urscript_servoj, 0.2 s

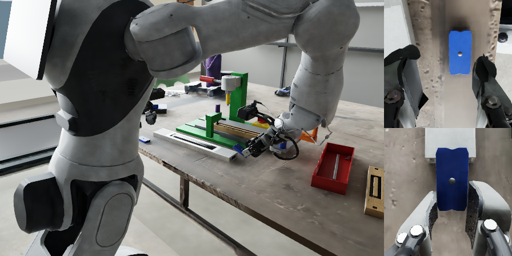R joints 36 -36 -74 -96 -53 -37 -32, 328 -229 45, -10 73 -68, 99 14 0, 26. L joints -13 -14 39 -139 36 -20 -39, 207 165 66, 1 -42 -91, -100 -2 -1, 44. Camera -370 -711 445, 64 68 -36, 73 -68 0
servoj([0.6197, -0.6300, -1.2990, -1.6730, -0.9188, -0.6542, -0.5571]) # right
rq_move(199) # right
servoj([-0.2265, -0.2378, 0.6725, -2.4261, 0.6362, -0.3468, -0.6826]) # left
rq_move(162) # left

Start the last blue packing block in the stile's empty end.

servoj([0.6310, -0.6508, -1.3219, -1.6744, -0.9079, -0.6394, -0.5705]) # right
rq_move(254) # right
servoj([-0.2370, -0.0593, 0.7133, -2.4521, 0.7309, -0.4759, -0.6623]) # left
rq_move(159) # left
